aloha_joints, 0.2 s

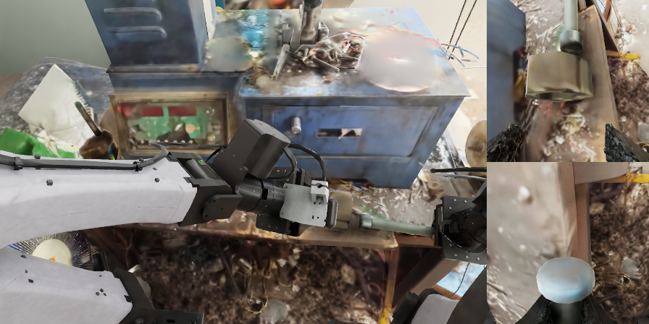R joints -37 68 27 -29 -13 61, 201 -319 18, 40 -3 -92, -91 12 -40, 19. L joints -47 73 34 -4 14 56, 202 -70 93, 29 -68 -67, -86 13 -50, 59. Camera -97 -4 564, 64 9 -76, 8 -100 -5
[-0.817, 1.282, 0.592, -0.077, 0.249, 0.975, 0.62, -0.653, 1.185, 0.472, -0.510, -0.228, 1.069, 0.20]

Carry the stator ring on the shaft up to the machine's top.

[-0.819, 1.269, 0.617, -0.112, 0.222, 0.949, 0.62, -0.623, 1.126, 0.463, -0.448, -0.248, 1.108, 0.00]
